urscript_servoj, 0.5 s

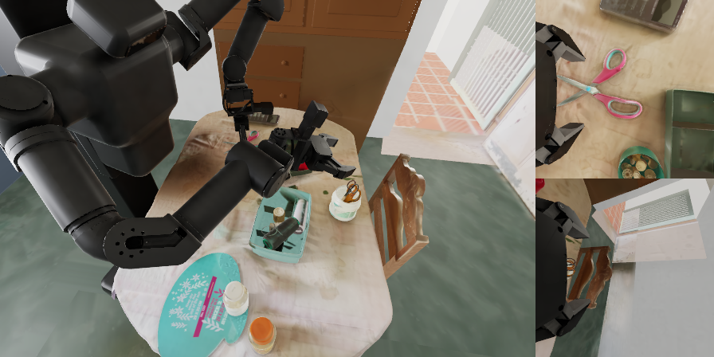R joints 121 -160 -112 -102 -69 24 -42, 555 130 246, 81 52 -27, 54 -84 0, 107. L joints 39 133 -30 -156 156 -32 21, 132 324 28, 0 0 -100, 55 -84 0, 106. Camera 543 -421 695, -25 64 -73, 93 38 1
servoj([2.1178, -2.7905, -1.9498, -1.7725, -1.2076, 0.4204, -0.7401]) # right
rq_move(0) # right
servoj([0.6829, 2.3209, -0.5192, -2.7170, 2.7210, -0.5538, 0.3679]) # left
rq_move(1) # left

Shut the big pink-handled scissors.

servoj([2.0904, -2.4921, -1.7176, -1.9995, -0.9584, 0.3764, -0.7811]) # right
rq_move(0) # left
